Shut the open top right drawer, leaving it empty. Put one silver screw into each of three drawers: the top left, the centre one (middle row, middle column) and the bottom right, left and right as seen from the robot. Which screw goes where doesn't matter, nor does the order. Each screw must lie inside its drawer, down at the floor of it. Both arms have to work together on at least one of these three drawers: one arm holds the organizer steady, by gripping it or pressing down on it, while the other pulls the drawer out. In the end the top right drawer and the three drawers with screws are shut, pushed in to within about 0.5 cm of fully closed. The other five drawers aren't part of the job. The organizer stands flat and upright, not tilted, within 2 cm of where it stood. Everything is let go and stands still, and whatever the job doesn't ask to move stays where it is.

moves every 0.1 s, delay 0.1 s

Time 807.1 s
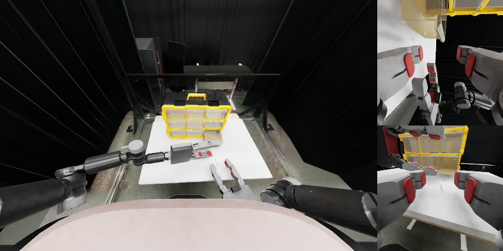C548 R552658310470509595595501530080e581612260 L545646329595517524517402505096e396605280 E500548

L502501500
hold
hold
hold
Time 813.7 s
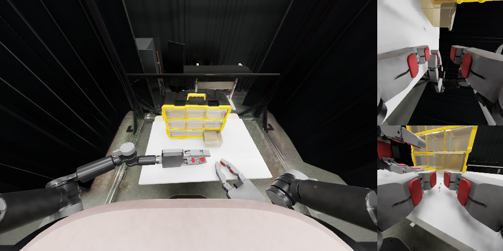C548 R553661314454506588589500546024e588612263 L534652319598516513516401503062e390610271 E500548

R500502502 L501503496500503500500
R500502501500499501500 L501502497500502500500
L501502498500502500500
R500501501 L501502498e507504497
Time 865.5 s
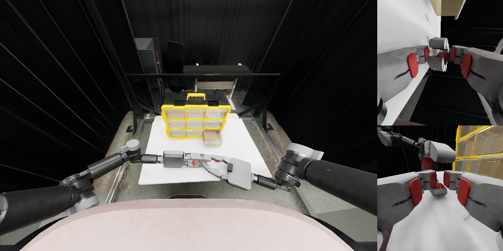C548 R529658315406504535535501594024e596600278 L536656314599515502515401501062e400611272 E500548

hold
hold
hold
hold
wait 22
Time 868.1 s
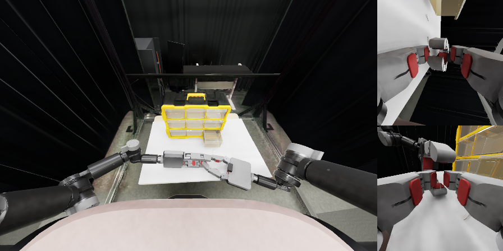C548 R529658315406504535535501594024e596600278 L536656314599515502515401501062e400611272 E500548

hold
hold
hold
hold
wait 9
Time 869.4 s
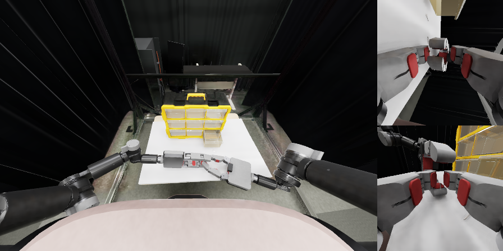C548 R529658315406504535535501594024e596600278 L536656314599515502515401501062e400611272 E500548

hold
hold
hold
hold
hold
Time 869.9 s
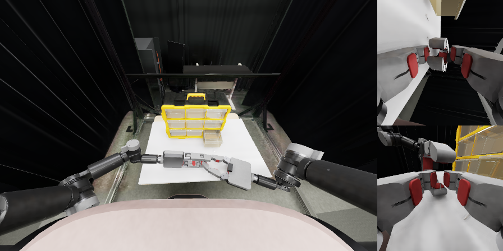C548 R529658315406504535535501594024e596600278 L536656314599515502515401501062e400611272 E500548

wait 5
R499499500
R500497500
R502497499
R503498498
R506499498
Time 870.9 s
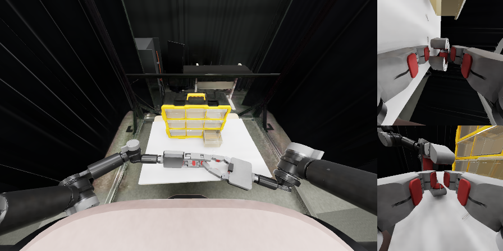C548 R529657314406504535535501594024e596600279 L536656314599515502515401501062e400611272 E500548

R507500498
R506500498
R505500498
R505501498
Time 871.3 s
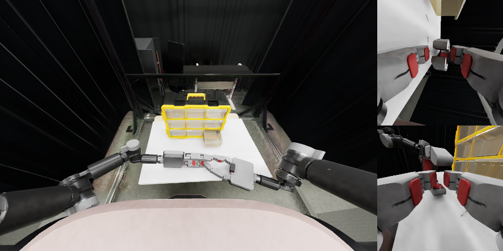C548 R531656314406503535535501594024e597600279 L536656314599515502515401501062e400611272 E500548

R506501498
R505500498
R504500498
R504500498
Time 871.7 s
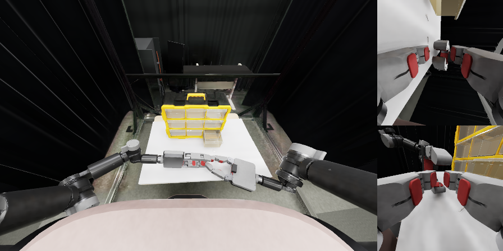C548 R534656313407503535535501594024e598600278 L536656314599515502515401501062e400611272 E500548

R503500499
R502500499
R503500499
R503501499
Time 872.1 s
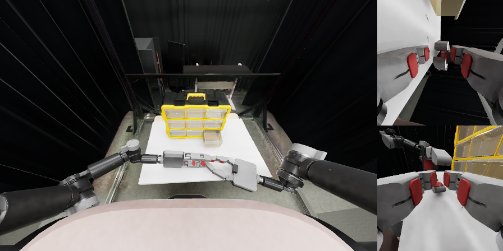C548 R535656313407503535535501594024e599601278 L536656314599515502515401501062e400611272 E500548

R503501499
R502500499
R502500499
R502500499
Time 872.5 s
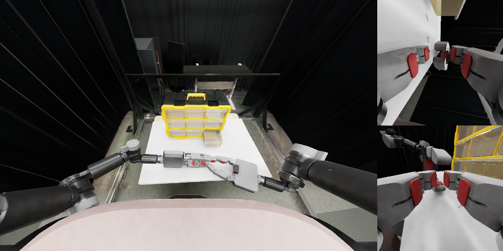C548 R536656312407504535535501594024e600601278 L536656314599515502515401501062e400611272 E500548

R502500499
R503500499
R503500499
R502500499
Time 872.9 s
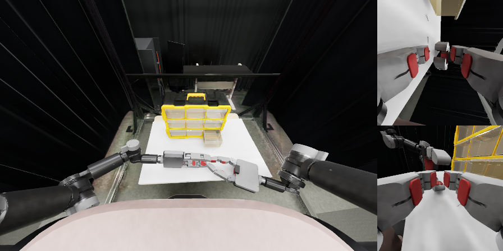C548 R537656312407504535535501593024e601601278 L536656314599515502515401501062e400611272 E500548

R502500499
R502501499
R502501499
hold
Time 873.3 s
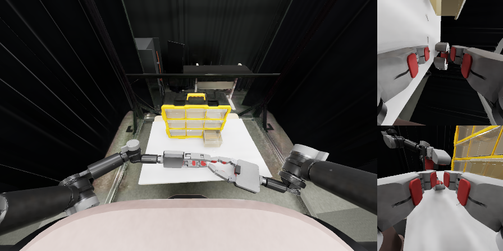C548 R538656311407504535535501594024e601601278 L536656314599515502515401501062e400611272 E500548

hold
hold
hold
hold
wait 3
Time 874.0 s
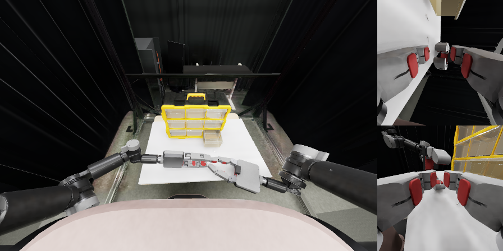C548 R538656311407504535535501594024e601601278 L536656314599515502515401501062e400611272 E500548

hold
hold
hold
hold
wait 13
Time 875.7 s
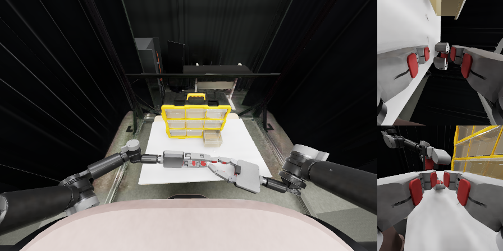C548 R538656311407504535535501594024e601601278 L536656314599515502515401501062e400611272 E500548

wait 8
R501500500
R503500499
R503500499
R502500499
R502500499
R503500499
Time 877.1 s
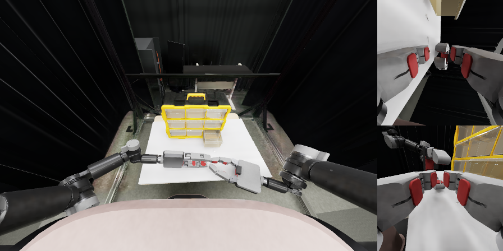C548 R539656311407504535535501594024e602602277 L536656314599515502515401501062e400611272 E500548

hold
R502500500 L500500500500500500495
L501500500500500500495
R502500499
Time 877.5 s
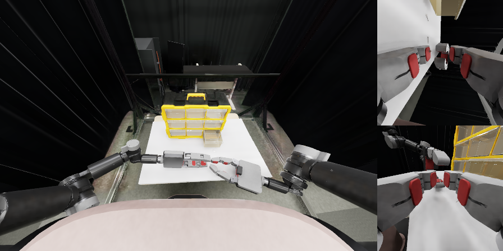C548 R540656311407504535535501594024e603602277 L536656314599515502515401501057e400611272 E500548

R502500499
R503500499
R503500499
R502500499
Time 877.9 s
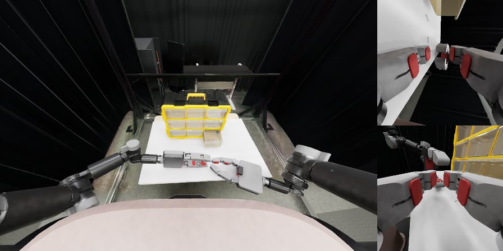C548 R541656310407504535535501594025e603602277 L536656314599515502515401501058e400611272 E500548

hold
L500500500500500500495
L500500500500500500495
hold
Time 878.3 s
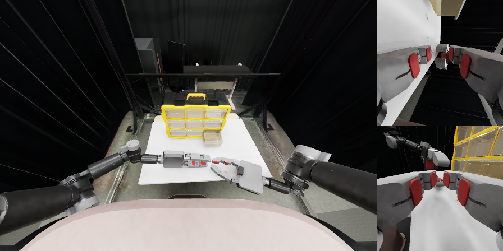C548 R541656310406504535535501594024e603602277 L536656314599515502515401501053e400611272 E500548

hold
hold
hold
hold
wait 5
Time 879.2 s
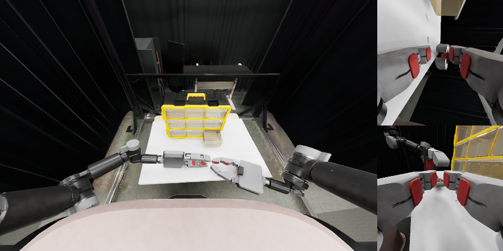C548 R541656310406504535535501594024e603602277 L536656314599515502515401501053e400611272 E500548

hold
hold
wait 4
L500500500500500500494
L500500500500500500494
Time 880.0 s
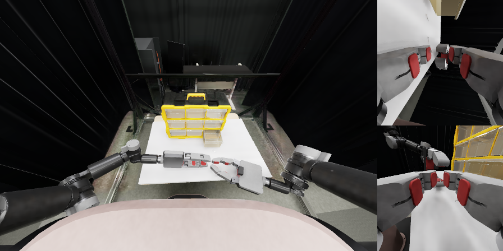C548 R541656310406504535535501594024e603602277 L536656314599515502515401501050e400611272 E500548

hold
hold
hold
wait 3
L500500500500500500495
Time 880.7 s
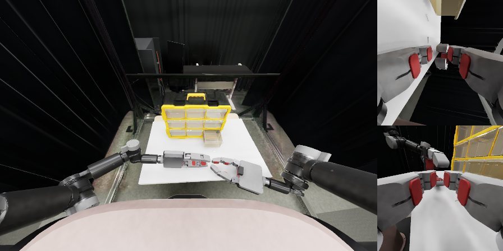C548 R541656310406504535535501594024e603602277 L536656314599515502515401501048e400611272 E500548

L499500500500500500495
hold
hold
hold
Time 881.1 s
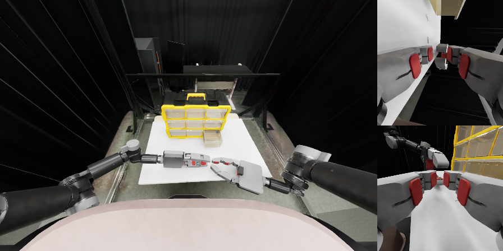C548 R541656310406504535535501594024e603602277 L536656314599515502515401501044e400611272 E500548

hold
hold
hold
hold
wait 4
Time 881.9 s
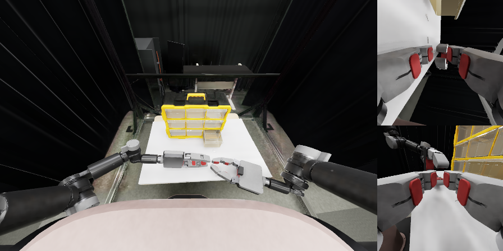C548 R541656310406504535535501594024e603602277 L536656314599515502515401501044e400611272 E500548

hold
hold
hold
L501500500500500500491
L501500500500500500491
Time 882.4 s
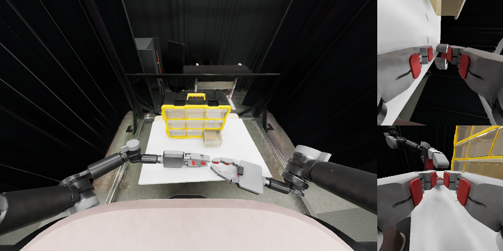C548 R541656310406504535535501594024e603602277 L536656314599515502515401501039e400611272 E500548

hold
hold
hold
hold
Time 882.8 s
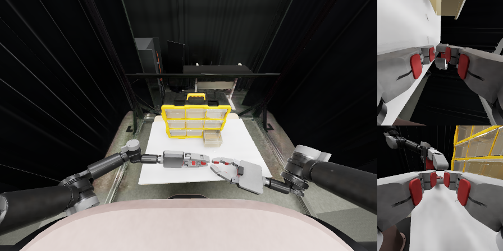C548 R541656310406504535535501594024e603602277 L536656314599515502515401501035e400611272 E500548

hold
hold
L500500500500500500495
L500500500500500500495
hold
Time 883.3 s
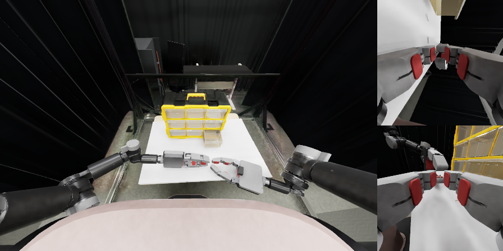C548 R541656310406504535535501594024e603602277 L536656314599515502515401501030e400611272 E500548

hold
hold
hold
hold
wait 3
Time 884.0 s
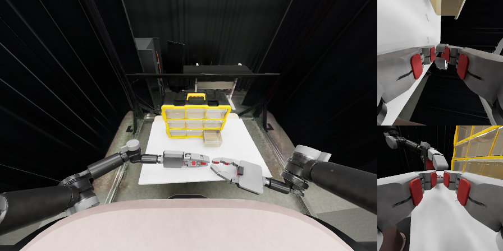C548 R541656310406504535535501594024e603602277 L536656314599515502515401501030e400611272 E500548

hold
hold
hold
hold
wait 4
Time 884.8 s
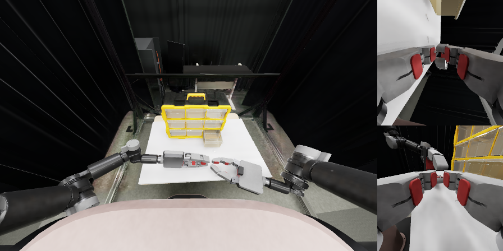C548 R541656310406504535535501594024e603602277 L536656314599515502515401501030e400611272 E500548

hold
hold
hold
hold
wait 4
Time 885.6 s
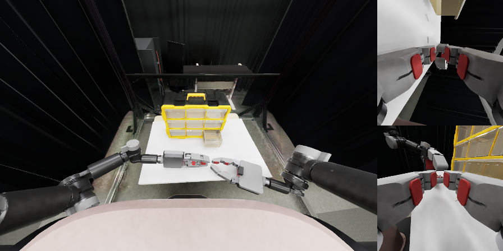C548 R541656310406504535535501594024e603602277 L536656314599515502515401501030e400611272 E500548

hold
hold
hold
hold
hold
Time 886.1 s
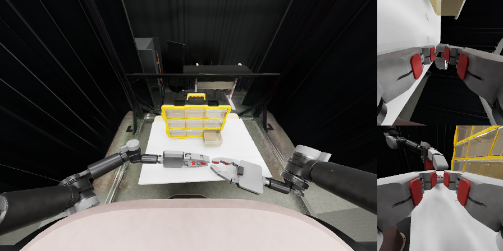C548 R541656310406504535535501594024e603602277 L536656314599515502515401501030e400611272 E500548

hold
hold
hold
hold
hold
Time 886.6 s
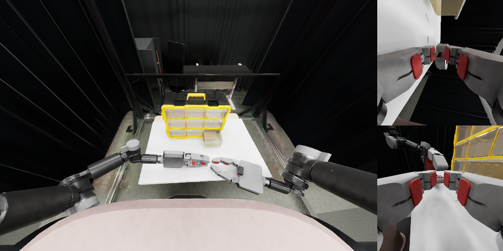C548 R541656310406504535535501594024e603602277 L536656314599515502515401501030e400611272 E500548

hold
hold
hold
hold
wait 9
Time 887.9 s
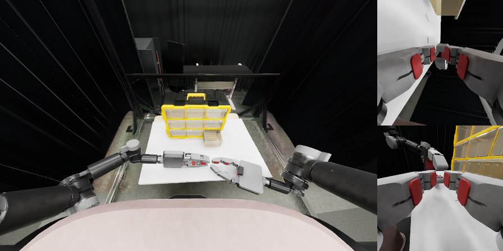C548 R541656310406504535535501594024e603602277 L536656314599515502515401501030e400611272 E500548

hold
hold
hold
hold
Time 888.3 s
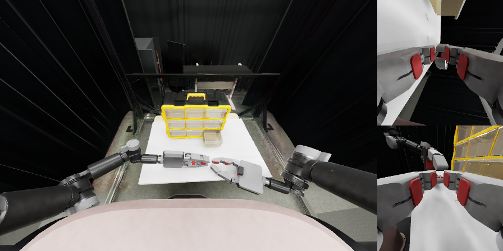C548 R541656310406504535535501594024e603602277 L536656314599515502515401501030e400611272 E500548

hold
hold
hold
hold
hold
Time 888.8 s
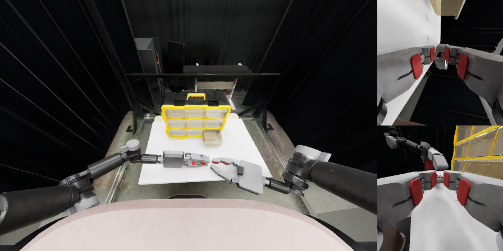C548 R541656310406504535535501594024e603602277 L536656314599515502515401501030e400611272 E500548

hold
hold
hold
hold
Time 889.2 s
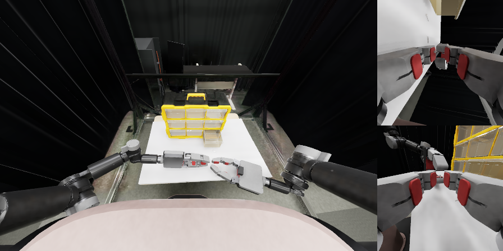C548 R541656310406504535535501594024e603602277 L536656314599515502515401501030e400611272 E500548

hold
hold
hold
hold
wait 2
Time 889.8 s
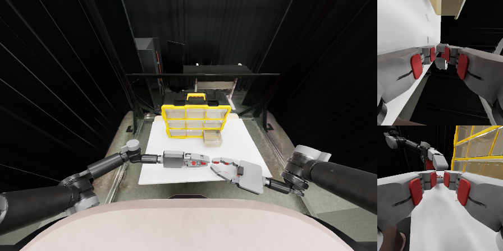C548 R541656310406504535535501594024e603602277 L536656314599515502515401501030e400611272 E500548

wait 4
L500500500500500500491
L500500500500500500491
hold
hold
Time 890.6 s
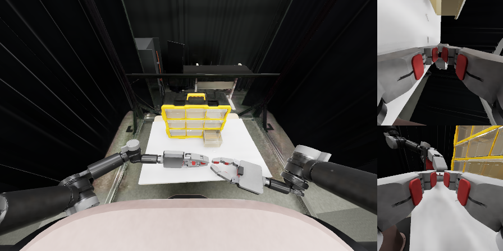C548 R541656310406504535535501594024e603602277 L536656314599515502515401501021e400611272 E500548

hold
hold
hold
hold
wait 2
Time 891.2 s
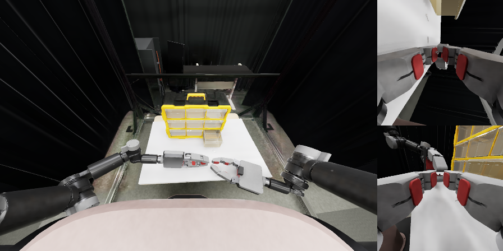C548 R541656310406504535535501594024e603602277 L536656314599515502515401501021e400611272 E500548

hold
hold
hold
hold
hold
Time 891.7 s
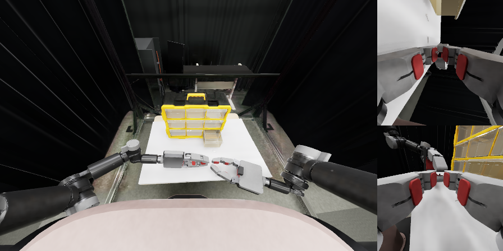C548 R541656310406504535535501594024e603602277 L536656314599515502515401501021e400611272 E500548

hold
hold
hold
hold
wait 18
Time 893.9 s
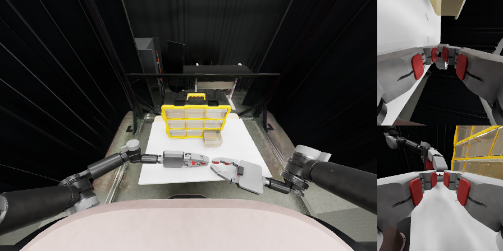C548 R541656310406504535535501594024e603602277 L536656314599515502515401501021e400611272 E500548

hold
hold
hold
hold
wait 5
